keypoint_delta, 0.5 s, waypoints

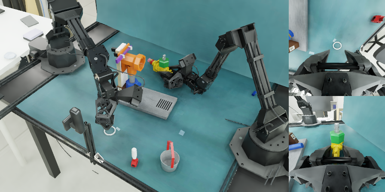R 91 766 983, -70 11 71, 72 1 70, 40. L -128 733 653, -1 100 -1, -9 -1 -100, 59. Camera 796, 0 69 73, 100 0 0

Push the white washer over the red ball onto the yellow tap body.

R500500500529500528472500472 L499548498502500507498499498
